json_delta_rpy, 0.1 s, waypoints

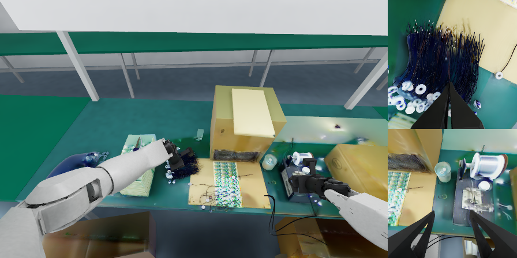R 527 -403 151, 62 2 -79, 3 -100 0, 71. L 666 141 33, 14 -24 -96, -92 -40 -3, 2. Base. Camera 157 59 871, 69 0 -73, 1 -100 0

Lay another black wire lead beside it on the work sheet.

{"right": {"position": {"x": 0.4, "y": -0.9, "z": 0.6}, "rotation": {"roll": -0.3, "pitch": 0.0, "yaw": 0.0}, "grip": 0.80}, "left": {"position": {"x": -4.0, "y": -2.0, "z": 0.0}, "rotation": {"roll": -0.2, "pitch": 1.0, "yaw": -0.4}, "grip": 0.00}}
